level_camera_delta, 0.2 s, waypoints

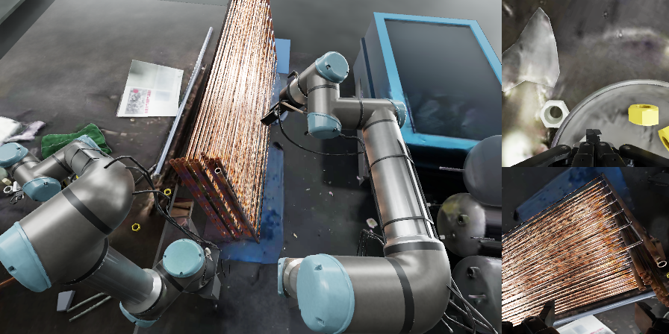R 82 677 616, -40 87 30, -60 1 -80, 87. L -664 953 418, 0 100 0, -32 0 95, 1. Camera 1037, 2 86 52, 100 -2 0

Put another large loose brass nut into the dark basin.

R500500500 L500501491502492497540
